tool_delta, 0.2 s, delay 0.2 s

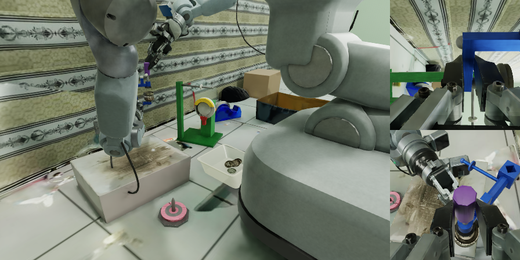R -173 129 864, -42 65 -63, -83 0 56, 20. L -205 264 852, 0 -1 100, 1 -100 -1, 10. Camera 518, 0 40 92, 100 0 0

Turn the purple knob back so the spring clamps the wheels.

R506504500524501480486 L502498498501501500490
